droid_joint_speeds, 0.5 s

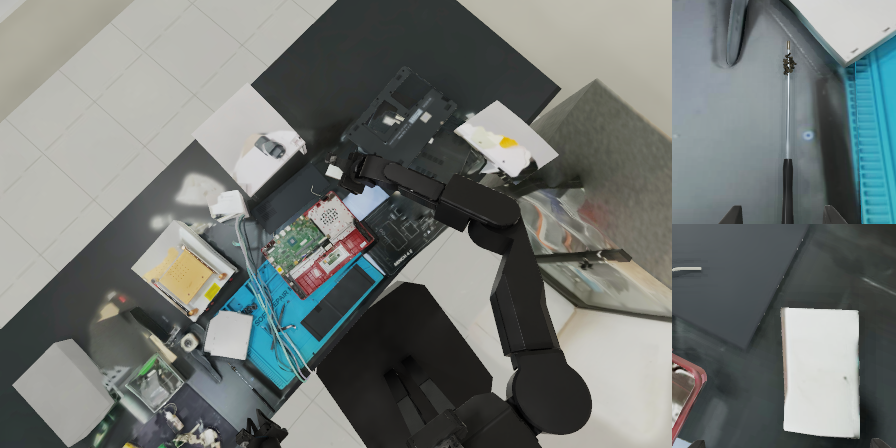R joints -64 30 81 -53 -71 9 48, 619 -208 86, 36 23 -90, 55 -83 1, 58. L joints -49 -57 0 136 52 46 -22, 215 378 122, 70 12 -71, 18 -98 0, 30. Camera 404 -21 1194, 10 -7 -99, -58 -81 0

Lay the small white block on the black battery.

[0.00, -0.08, 0.01, 0.24, 0.02, 0.14, -0.07, 0.42, 0.00, 0.00, 0.00, 0.00, 0.00, 0.00, 0.00, 0.70]
